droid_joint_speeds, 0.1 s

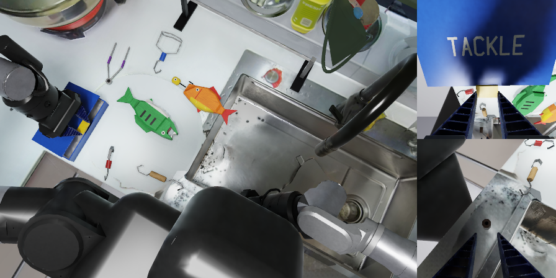R joints -60 -65 79 -131 83 -45 30, 121 -20 239, -41 61 -68, 82 57 0, 35. L joints 61 79 48 -120 106 73 3, 151 414 279, -1 -25 -97, 100 -1 0, 34. Camera 116 23 1203, 17 9 -98, 47 -88 0

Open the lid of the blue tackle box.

[0.00, 0.00, 0.00, 0.00, 0.00, 0.00, 0.00, 0.67, 0.05, -0.08, 0.52, 0.21, 0.20, 0.50, 0.14, 0.72]
